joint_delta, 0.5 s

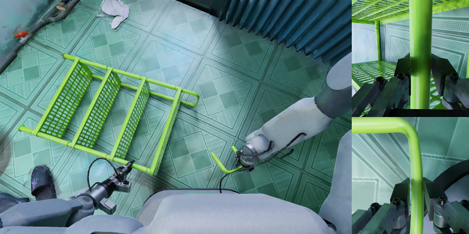R joints 35 74 -138 118 -131 17 10, 144 -205 154, -30 -2 -95, -83 -49 27, 17. L joints 103 4 20 -112 25 8 -38, 174 307 194, 57 -45 -69, -68 22 -70, 22. Camera 159 103 1103, 26 0 -97, -1 -100 0

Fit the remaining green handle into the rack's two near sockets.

R474493553455416373591483 L515489515484512531483478
